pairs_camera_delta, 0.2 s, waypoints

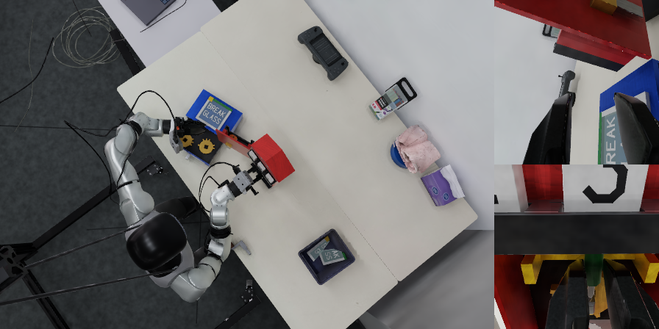R 56 9 1301, 81 -58 9, 59 80 -12, 10. L -151 -122 1397, 99 3 14, -14 50 86, 27. Camera 1504, 0 -15 -99

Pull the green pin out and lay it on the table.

R: position x=-10 y=+6 z=-1 rotation rx=-0.4 ry=-0.1 rz=-0.3 grip=-10 | L: position x=+0 y=+0 z=+0 grip=+1
